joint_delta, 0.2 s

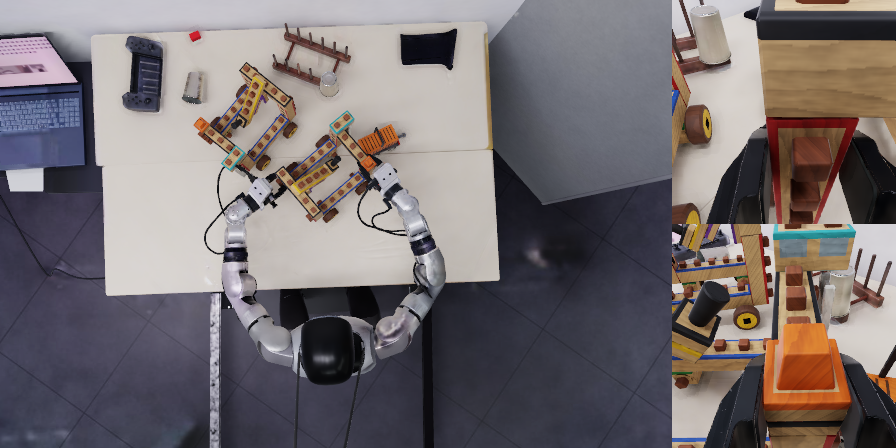R joints -64 -49 36 25 62 22 19, 462 -123 185, 78 56 -28, 58 -81 -1, 31. L joints -65 43 -39 49 -48 6 -50, 443 100 139, 56 -79 -27, -81 -58 2, 31. Camera 240 -24 1505, 5 -1 -100, -9 -100 0

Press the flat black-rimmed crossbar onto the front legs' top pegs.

R504506501507494484503469 L496492498519507482496469
